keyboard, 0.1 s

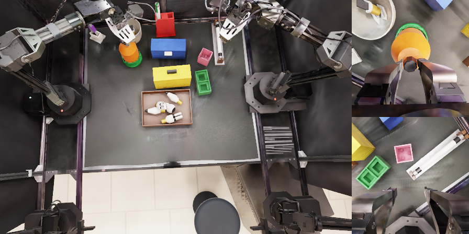R 204 777 480, -12 99 8, 59 0 81, 40. L -225 853 503, -1 100 1, 65 1 -76, 20. Camera 1020, 0 98 19, 100 0 0

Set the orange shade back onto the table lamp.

L> r1 x20
